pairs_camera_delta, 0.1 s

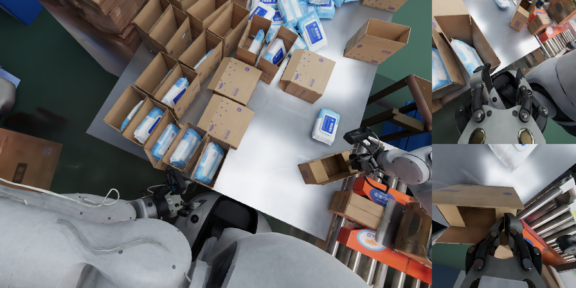R 507 67 742, -7 6 100, 93 -35 8, 0. L -55 164 647, 82 -17 54, 49 70 -52, 49. Camera 858, 1 -19 -98

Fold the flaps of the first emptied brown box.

R: position x=-6 y=+2 z=+4 rotation rx=-0.2 ry=-0.2 rz=-0.4 | L: position x=-12 y=+23 z=-3 rotation rx=+10.3 ry=-3.3 rz=-8.4 grip=+26
